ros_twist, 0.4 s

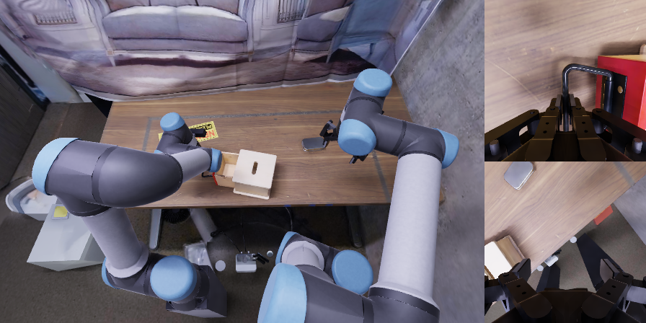R 335 -253 321, -1 0 -100, -68 -74 1, 85. L 462 212 44, -7 -26 -96, -22 -94 27, 8. Camera -124 39 1057, 51 1 -86, -2 -100 -3

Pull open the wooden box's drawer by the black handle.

right_twist: {linear: {x: 0.000, y: 0.000, z: 0.000}, angular: {x: 0.00, y: 0.00, z: 0.00}}
right_gripper: {position: 0.085}
left_twist: {linear: {x: 0.000, y: -0.002, z: 0.001}, angular: {x: 0.01, y: 0.00, z: 0.00}}
left_gripper: {position: 0.030}
